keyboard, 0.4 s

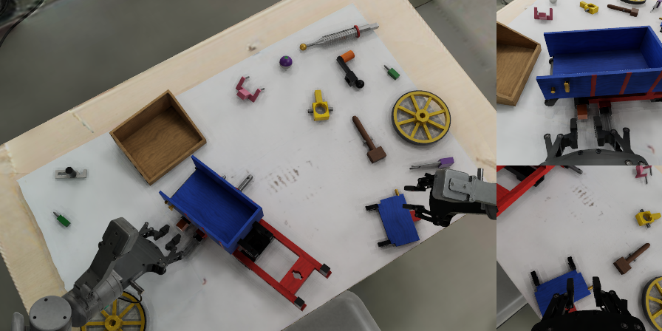R 286 933 247, -67 71 22, 12 -20 97, 24. L -145 999 192, 59 50 63, 77 -12 -63, 21. Camera 1038, 0 95 31, 100 0 0

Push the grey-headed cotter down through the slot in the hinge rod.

R> d52 f15 w4 k2 e6 j5 L> x1
